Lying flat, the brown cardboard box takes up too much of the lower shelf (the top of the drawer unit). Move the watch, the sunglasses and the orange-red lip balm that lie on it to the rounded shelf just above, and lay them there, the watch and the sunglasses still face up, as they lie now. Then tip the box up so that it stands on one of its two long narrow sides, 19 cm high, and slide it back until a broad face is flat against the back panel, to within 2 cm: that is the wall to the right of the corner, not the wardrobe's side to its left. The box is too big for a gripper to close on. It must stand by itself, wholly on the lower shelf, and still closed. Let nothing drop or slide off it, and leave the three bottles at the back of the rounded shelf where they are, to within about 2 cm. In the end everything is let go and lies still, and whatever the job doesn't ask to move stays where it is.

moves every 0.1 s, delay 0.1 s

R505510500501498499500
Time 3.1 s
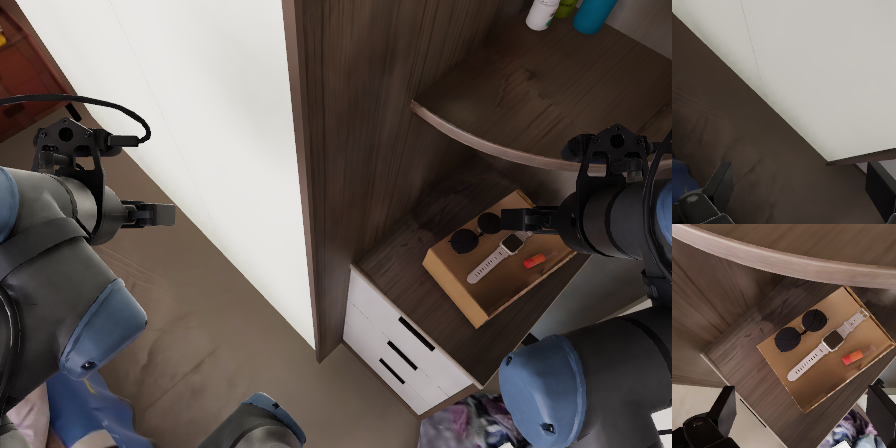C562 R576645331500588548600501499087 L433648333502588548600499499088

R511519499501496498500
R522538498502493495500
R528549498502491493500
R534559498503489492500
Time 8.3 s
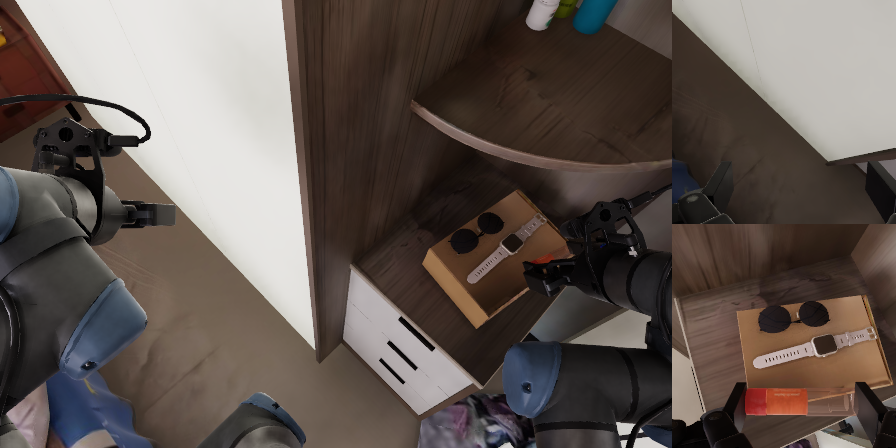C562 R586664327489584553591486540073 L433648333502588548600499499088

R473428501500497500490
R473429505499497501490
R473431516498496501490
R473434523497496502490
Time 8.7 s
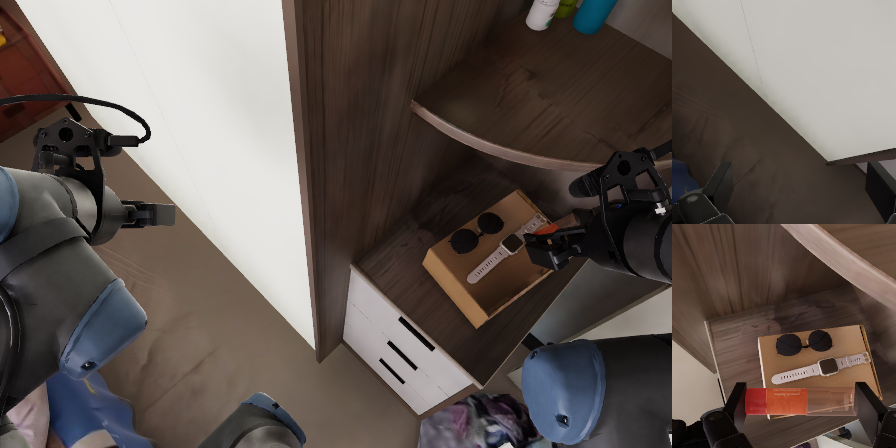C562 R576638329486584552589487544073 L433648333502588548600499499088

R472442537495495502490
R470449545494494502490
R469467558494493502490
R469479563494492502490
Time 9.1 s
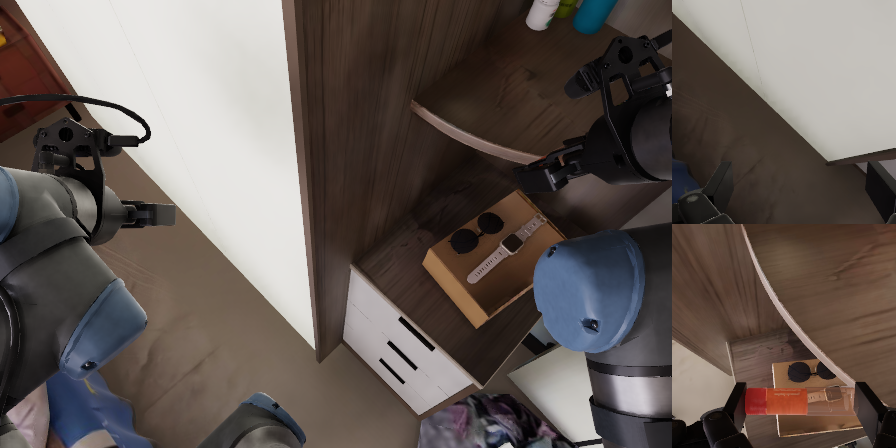C562 R565618344481587546586493551073 L433648333502588548600499499088

R472498569494491502490
R474507570494492501490
R479522562495493501490
R482527552496494501490
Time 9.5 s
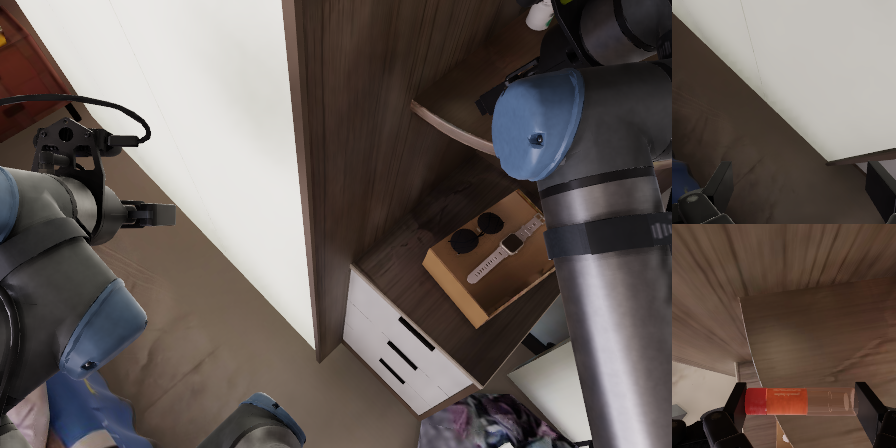C562 R556619369475589537580498559073 L433648333502588548600499499088

R490530530498496501490
R495528516
R499522503
R500515501
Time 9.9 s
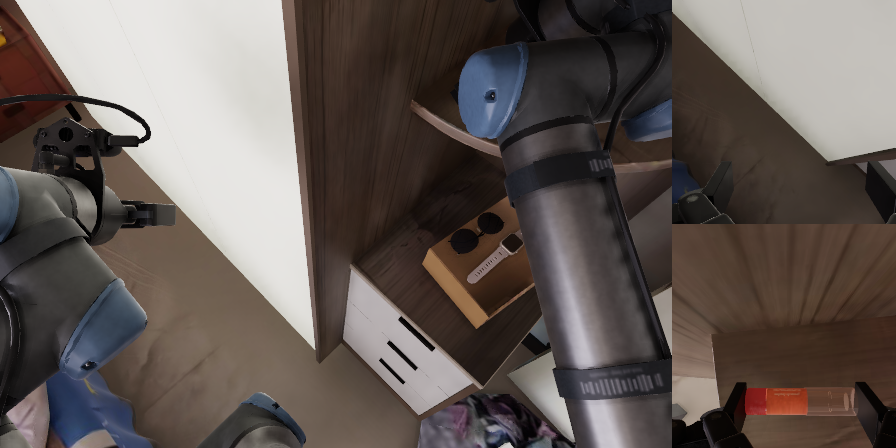C562 R553630378472590534578500562073 L433648333502588548600499499088

R500506500500500500514
R500503500500500500514
R500501500500500500514
R500501500500500500508
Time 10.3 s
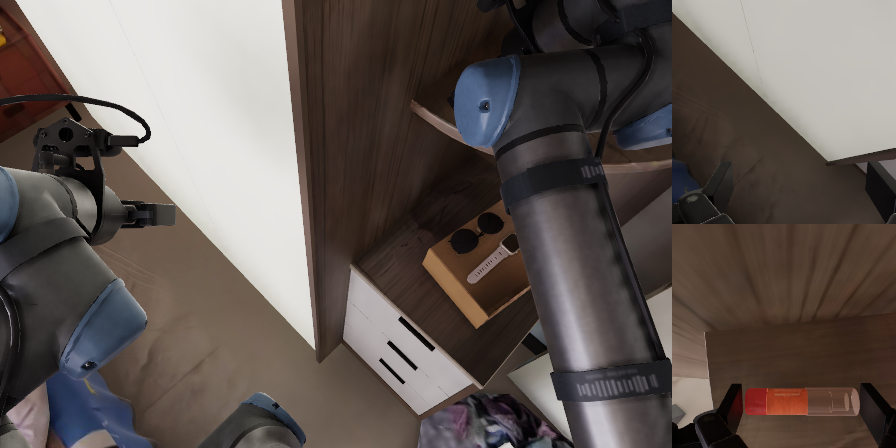C562 R553631377472590534578500562087 L433648333502588548600499499088

hold
hold
R501489498
R502476496
R500464479501508500500
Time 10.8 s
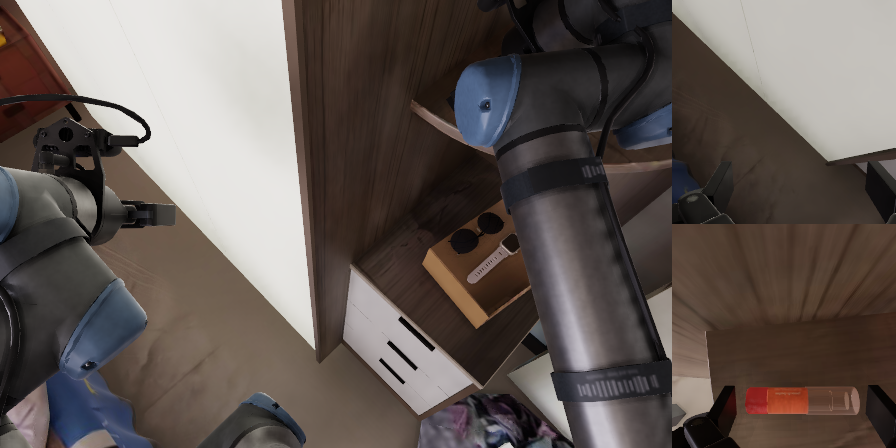C562 R553628377472590535578500562087 L433648333502588548600499499088

R497463464502516499500
R494472444504527499500
R493483436505533499500
R493509437506537500500
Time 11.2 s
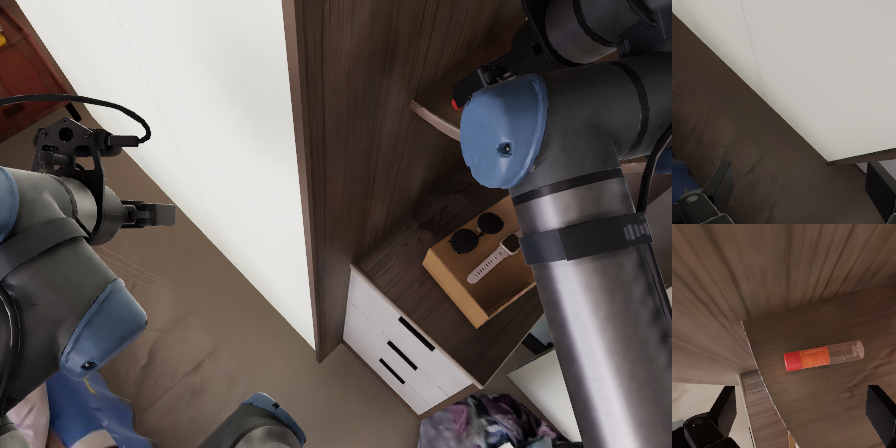C562 R552617360485588544593497537087 L433648333502588548600499499088

R495527444506538501500
R498552459506537501500
R499562467506535502500
R501572478505532502494
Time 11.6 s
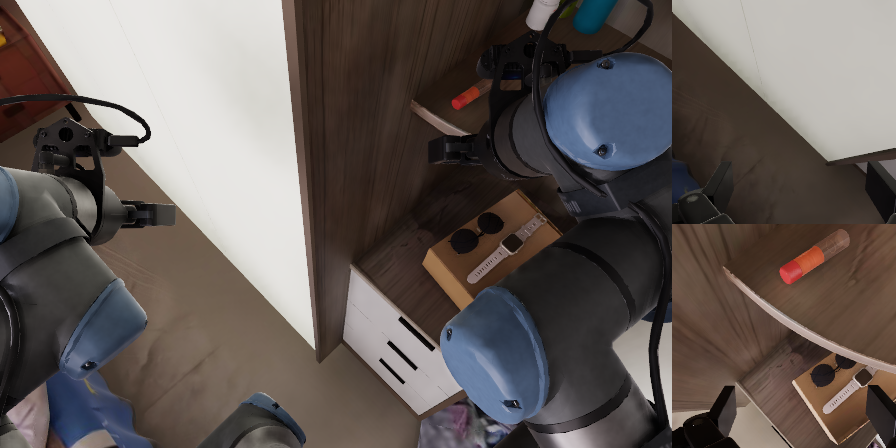C562 R550633342508585553599497490087 L433648333502588548600499499088

R502573483505530502494
R505575490504528502492
R506575494504526502500
R510575500502524503500
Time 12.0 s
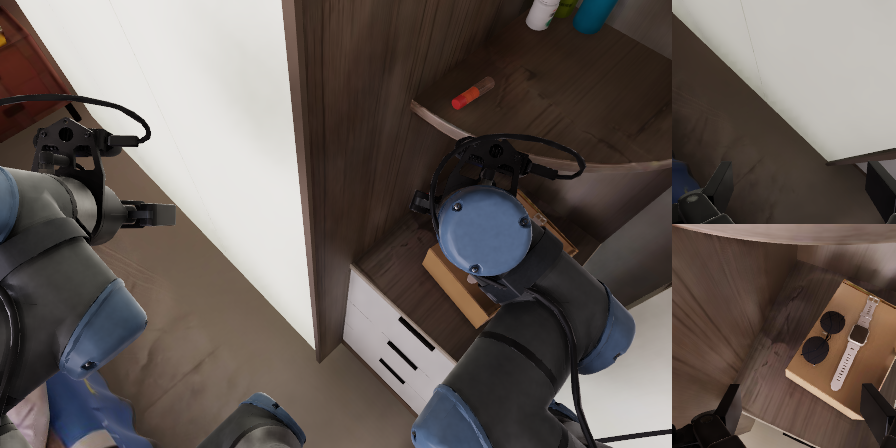C562 R551660337525582552589501455078 L433648333502588548600499499088

R511574504501524502500
R516573513499523503500
R519570519498522503500
R526565529495518504500
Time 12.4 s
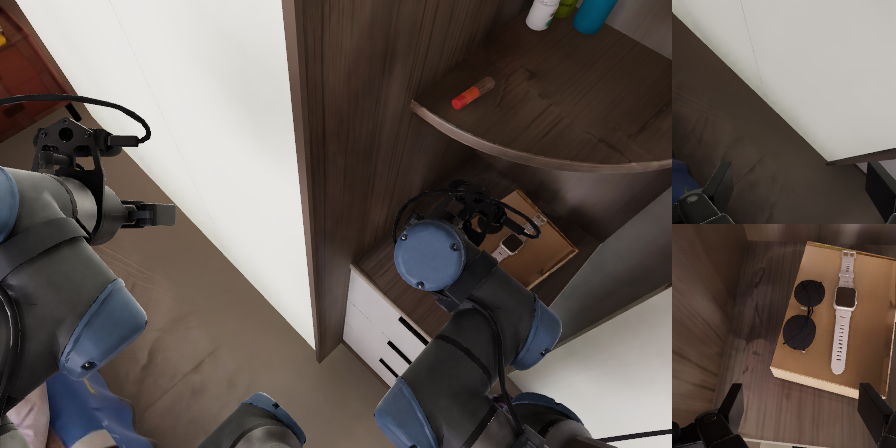C562 R557687341535583543572505431078 L433648333502588548600499499088

R529561535493516504500
R530552537492512503500
R528544536493510503500
R521531526496505502500
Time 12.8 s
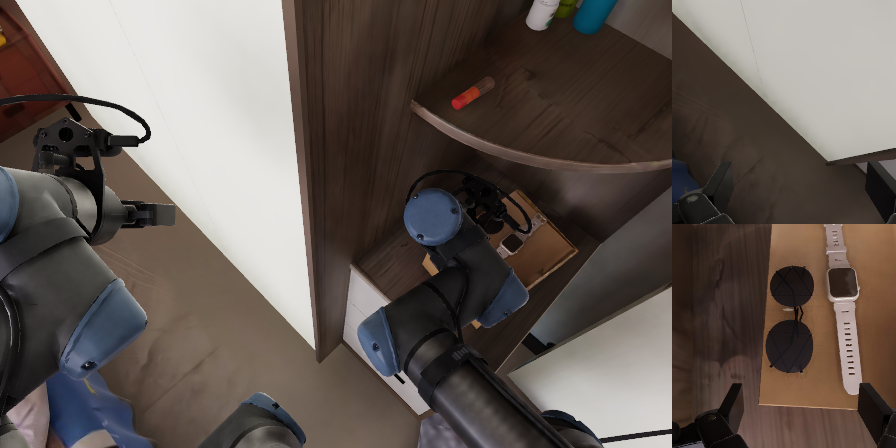C562 R567706354538588529559501420078 L433648333502588548600499499088

R515525517498503502500
R506513506
R503507502
hold
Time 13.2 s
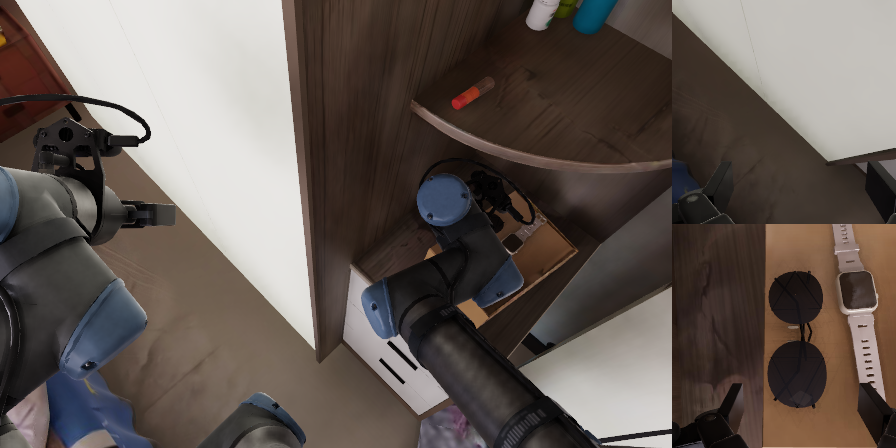C562 R571713358537589527557501418078 L433648333502588548600499499088

hold
R504509503
R507518505
R511525507
R511526507
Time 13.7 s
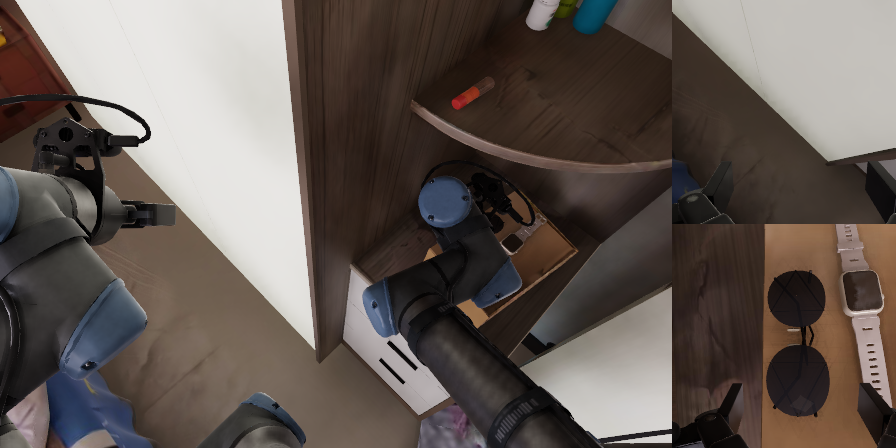C562 R573718359537589527557501418078 L433648333502588548600499499088

R509520506
R505514504
R502506502500500500460
R501503501500500500460
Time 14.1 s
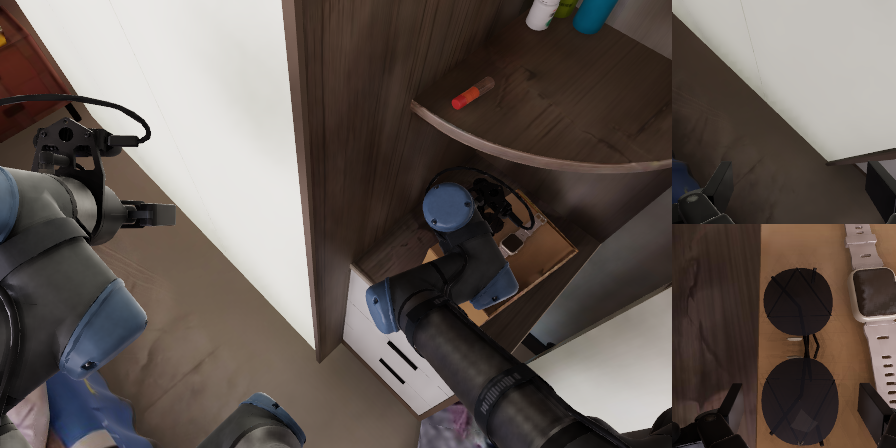C562 R575724361537589526557501418076 L433648333502588548600499499088

R500501500500500500460
R500500500499500500460
R499490499499500500460
R498479498499500500460
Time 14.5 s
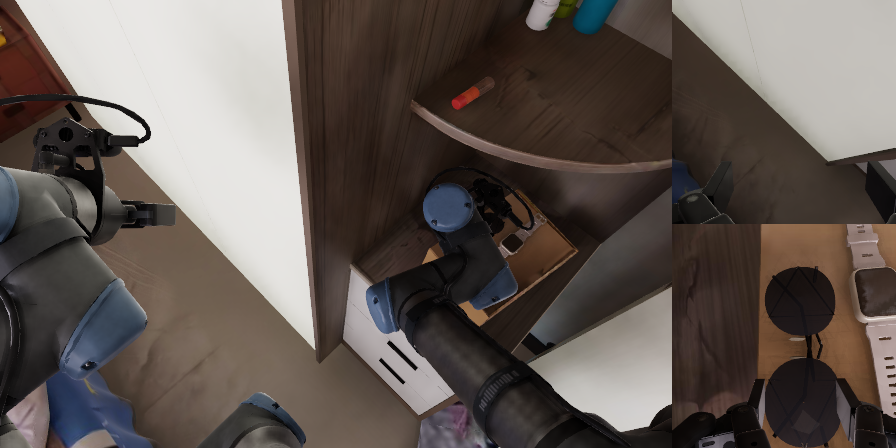C562 R575723361537589526557500418050 L433648333502588548600499499088

R495472497501500500460
R493474497
R495484498
R498493500
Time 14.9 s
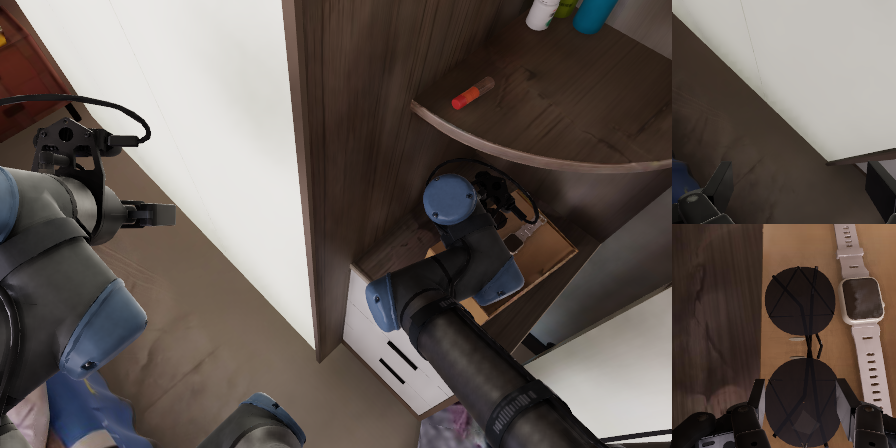C562 R574715360537589526557500418050 L433648333502588548600499499088

hold
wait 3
R502491490502501498490
R504482481503502497490
R508465464506503496490
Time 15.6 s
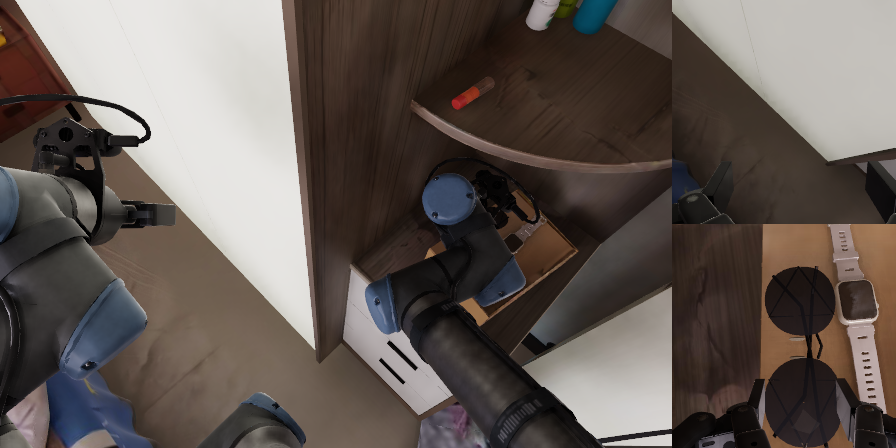C562 R574712357539588527556501417050 L433648333502588548600499499088

R511455454508504495490
R513445447510504494490
R513443449509505494490
R514438453508504495490
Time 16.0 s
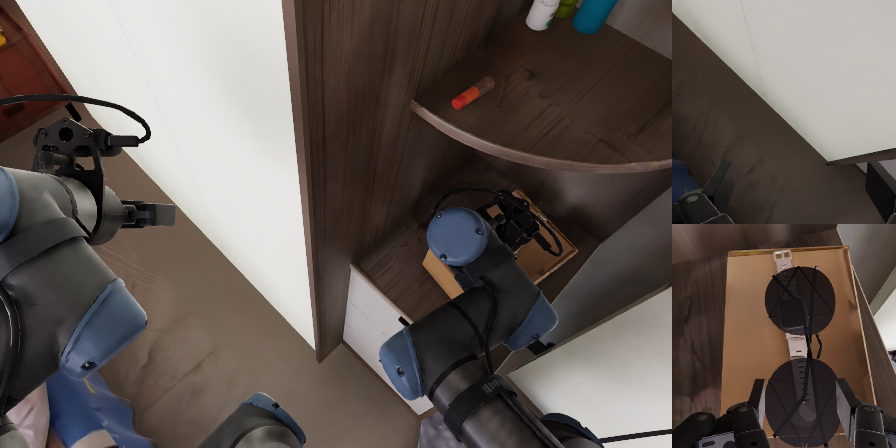C562 R578694339547582534552505415050 L433648333502588548600499499088

R514435456508504495490
R515431463507503496490
R515430468506503496490
R516427477503502498490
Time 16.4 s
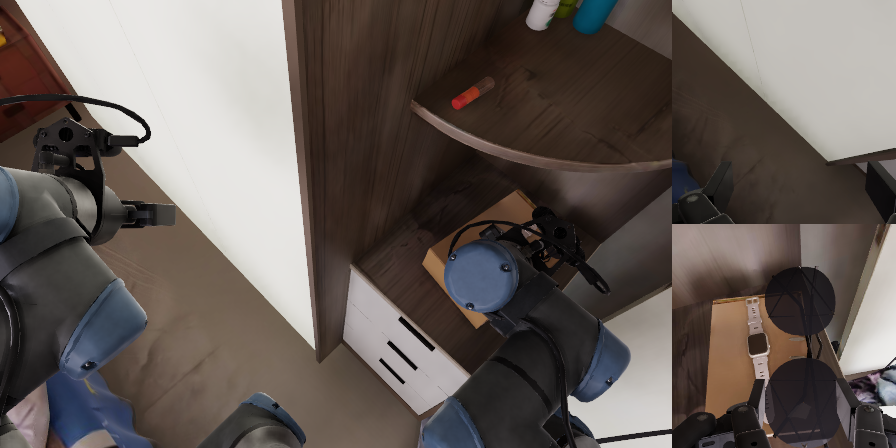C562 R584669324553576538549510413050 L433648333502588548600499499088

R516425483502502498490
R517423497500500500490
R517424506498500501490
R518427520495498503490
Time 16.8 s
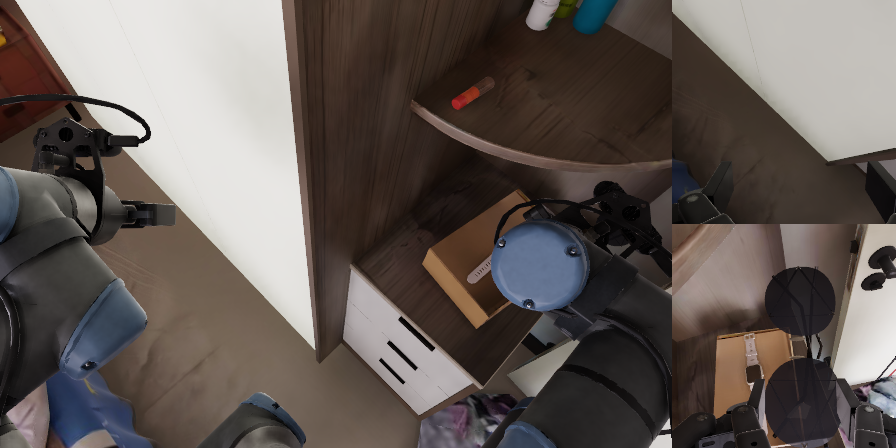C562 R590641321554575539548510413050 L433648333502588548600499499088

R517431528493497504490
R518441543492494505490
R517448552491493506490
R517471565490491506490
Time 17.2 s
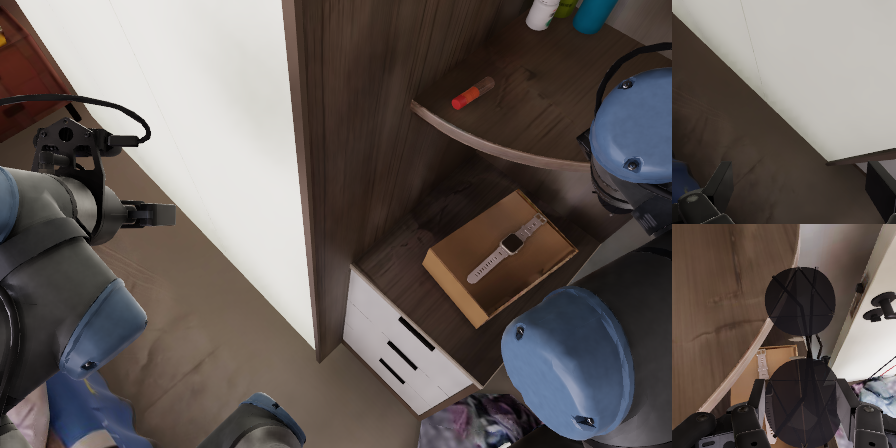C562 R596618335547581534553505415050 L433648333502588548600499499088

R515488571490489507490
R512516565491489506490
R509529555493490505490
R504536531496495503490
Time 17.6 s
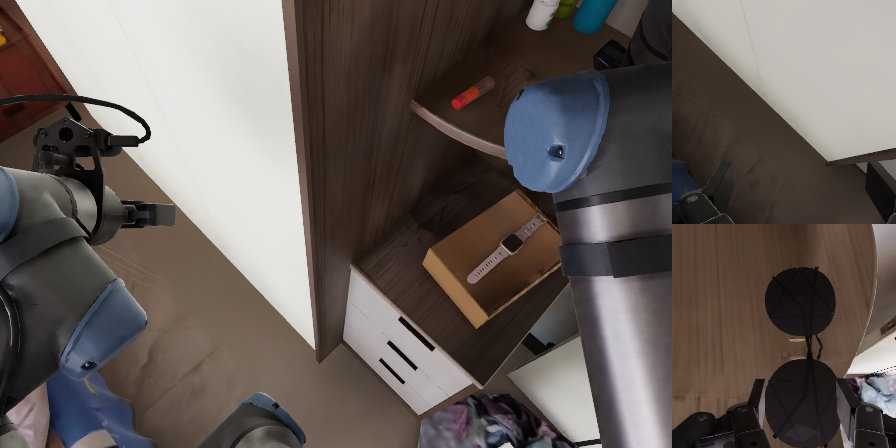C562 R601620359536588530563500423050 L433648333502588548600499499088

R502533515498497501490
R500523502
R501515501
R501506500501500500518
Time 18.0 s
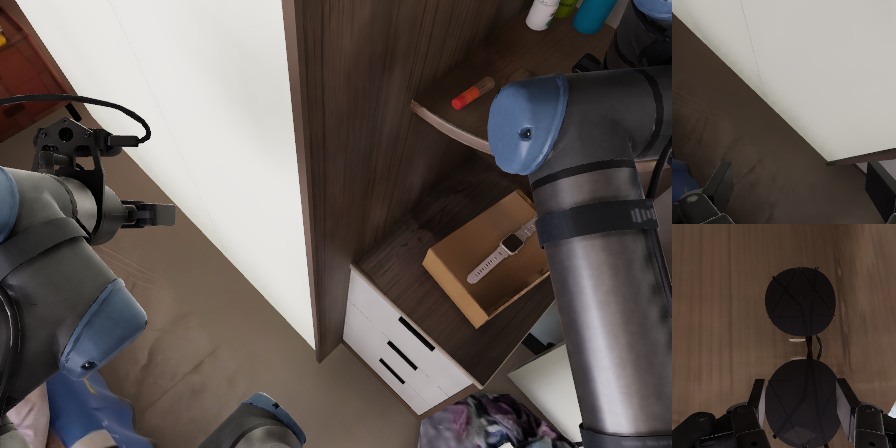C562 R602629363535589529565500424050 L433648333502588548600499499088

R501503499500500500518
R500501499500500500518
R500500499500500500511
hold
